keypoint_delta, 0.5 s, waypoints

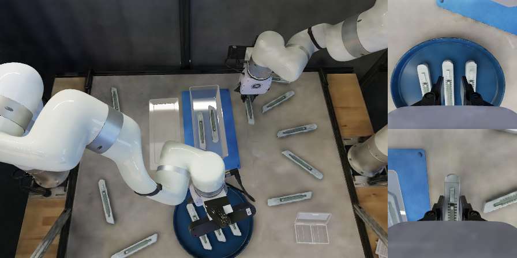R 191 918 566, -7 100 0, 99 7 8, 22. L 39 901 194, 4 100 -2, 93 -3 36, 26. Camera 978, -1 90 43, 100 1 0

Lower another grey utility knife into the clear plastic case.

R500500500522501501477498498 L475511424483501504493498503
